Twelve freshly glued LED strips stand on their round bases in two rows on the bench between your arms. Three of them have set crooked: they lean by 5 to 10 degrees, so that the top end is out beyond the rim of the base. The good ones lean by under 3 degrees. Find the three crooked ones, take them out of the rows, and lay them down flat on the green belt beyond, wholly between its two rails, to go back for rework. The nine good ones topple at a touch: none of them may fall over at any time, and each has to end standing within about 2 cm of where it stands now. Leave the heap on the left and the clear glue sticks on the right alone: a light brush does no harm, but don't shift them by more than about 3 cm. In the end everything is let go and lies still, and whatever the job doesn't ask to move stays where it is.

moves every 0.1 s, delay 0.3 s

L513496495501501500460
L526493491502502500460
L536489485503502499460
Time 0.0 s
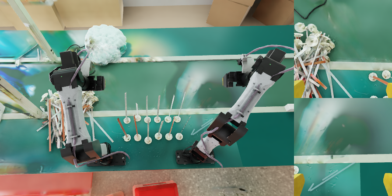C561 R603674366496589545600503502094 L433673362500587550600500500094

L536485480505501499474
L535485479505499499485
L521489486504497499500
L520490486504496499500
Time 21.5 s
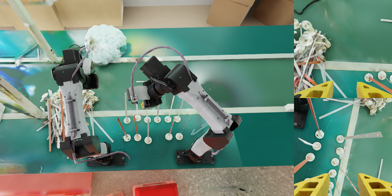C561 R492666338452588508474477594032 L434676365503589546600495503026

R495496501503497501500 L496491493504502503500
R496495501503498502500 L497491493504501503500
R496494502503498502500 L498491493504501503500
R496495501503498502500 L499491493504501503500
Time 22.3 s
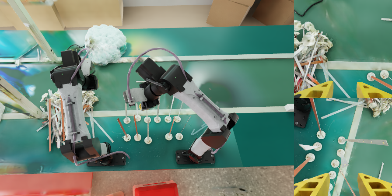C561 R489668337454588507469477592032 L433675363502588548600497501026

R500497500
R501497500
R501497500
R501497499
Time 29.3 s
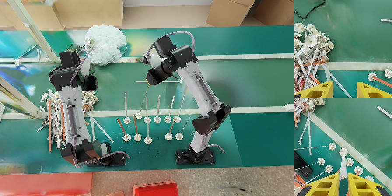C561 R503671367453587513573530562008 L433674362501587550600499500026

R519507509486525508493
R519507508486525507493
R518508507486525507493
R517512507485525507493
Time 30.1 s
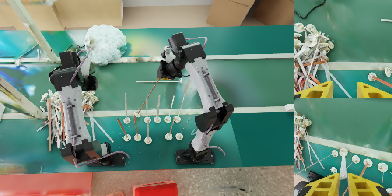C561 R515676374452587515588547510008 L433674362501587550600499500026

R511516505487517506493
R510515505487516506493
R509514504488515505493
R509515504488515505493
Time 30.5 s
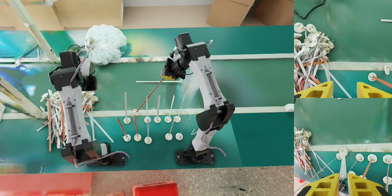C561 R521678376452586515585550483008 L433674362501587550600499500026

R507513502491511504493
R506512502491510504493
R506511502492510504493
R507512503491511504493
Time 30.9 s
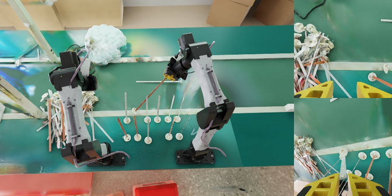C561 R524681377451586514580550467008 L433674362501587550600499500026

R508513503491511504493
R508513503491511504493
R505512502493508503493
R503509501495505502493
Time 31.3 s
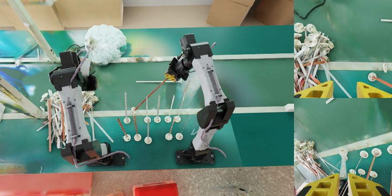C561 R525682378451586513575550457008 L433674362501587550600499500026

R501508501497503502493
R501508501497502502493
R501508501497502502493
R502507500497502502493
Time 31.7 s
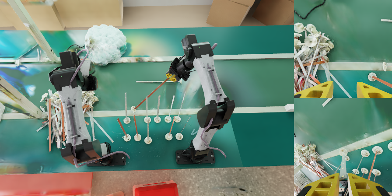C561 R527683378451586512572548450008 L433674362501587550600499500026

R502506501
R501503501
hold
hold
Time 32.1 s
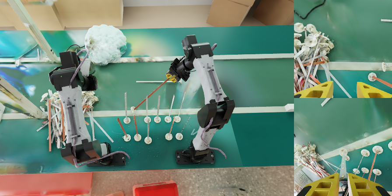C561 R527685378450586511571548448008 L433674362501587550600499500026

hold
hold
R506505501496506501493
R511509503491512502493
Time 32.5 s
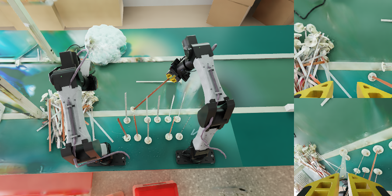C561 R527685378449586511570548447008 L433674362501587550600499500026

R514512504487518503493
R514513503485520504493
R513513502484521504493
R513513502484521505493
R513513501483522505493
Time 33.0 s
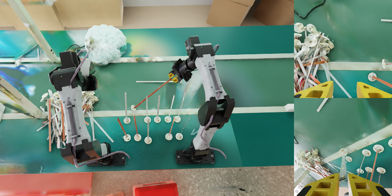C561 R531688380449586510562544435008 L433674362501587550600499500026

R513514501483522505493
R512514502483522505493
R511514502482521504493
R510516502482521504493
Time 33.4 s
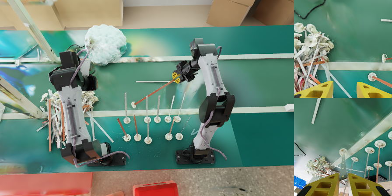C561 R535693381448585508543534417008 L433674362501587550600499500026

R509517502482521504493
R509518501481521504493
R508519502481521503493
R508527500486515502493
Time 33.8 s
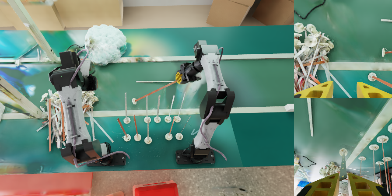C561 R539698383446584504522519404008 L433674362501587550600499500026

R509533499491509501493
R511538498495504501493
R511541497497501499493
R511544496497499499493
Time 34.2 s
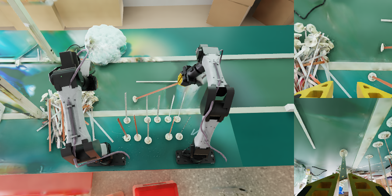C561 R542706384445583501504504400008 L433674362501587550600499500026

R511544495497498498493
R512544495498497498493
R512542495499497498493
R509529495499497498493
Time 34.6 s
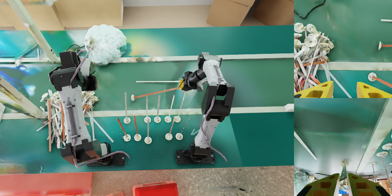C561 R546719384443582502499501400008 L433674362501587550600499500026

R508525496499497498493
R508524497500497497493
R508525497500497497493
R507521496499497497493
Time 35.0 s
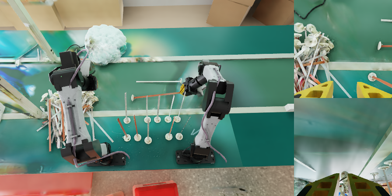C561 R549730384443582501498500400008 L433674362501587550600499500026

R507518496499497497493
R507516497500497497493
R507515497500497497493
R506513497500497497493
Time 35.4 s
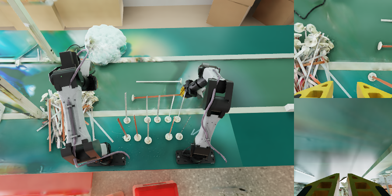C561 R550737384442582501498500400008 L433674362501587550600499500026

R507513497500497497493
R507513497500497497493
R507513496499497497493
R506510497499497496519
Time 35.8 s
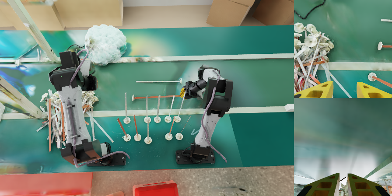C561 R551740384442581501499501400008 L433674362501587550600499500026

R505507497500497496519
R504505497500498496514
R503503498500498497500
R503502498500498498500
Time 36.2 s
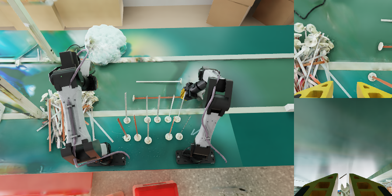C561 R552743384442582500499500400018 L433674362501587550600499500026

R503502499500498498500
R503501499
R502501499
hold
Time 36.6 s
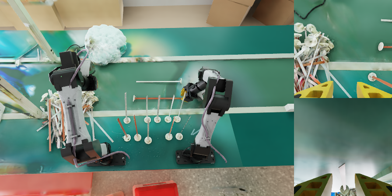C561 R552744383443582500500500400025 L433674362501587550600499500026

hold
hold
hold
hold
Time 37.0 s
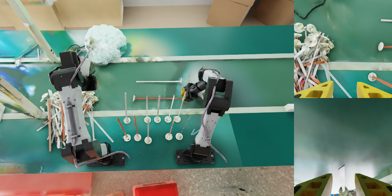C561 R553744383444583500501500400025 L433674362501587550600499500026

hold
R504487502501500500500 L511496497501499500500
R508475502502500499500 L522492494502499501500
R515463502506498497500 L532488491503498500500
R521455505511497494500 L534485488505496500500
R523450505514496493500 L530484488505494500500
R525446505517495491500 L527486487505493499500
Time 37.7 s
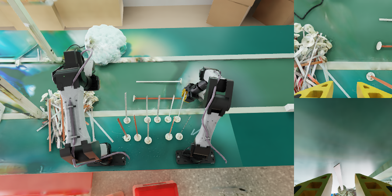C561 R554742381444583497501497400025 L437673362502587550600499498026

R526447503517495490500 L525488488505492499500
R525450500517495490500 L523489488505492499500
R525450499517494490500 L522488487506492499500
R525449497516494489500 L521487487506493499500
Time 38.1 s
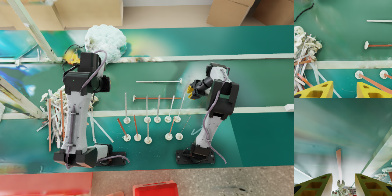C561 R562731381448585502503505400025 L450669359502585553600500497026

R524450497516494489500 L519487488506493499500
R524449496517494488500 L518489489507492499500
R524449494517494488500 L519493489507492499500
R523450493517494488500 L518495489506492499500
